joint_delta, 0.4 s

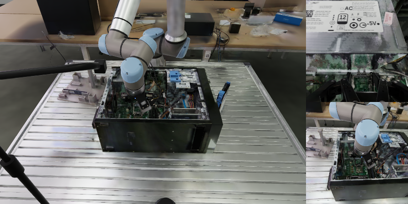R joints 68 -77 118 -109 -98 -20, 390 -57 46, -43 -1 -90, -2 100 0, 56. Camera 1095 35 688, -75 -2 -67, -3 100 0

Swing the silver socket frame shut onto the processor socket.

R500500500500500500488
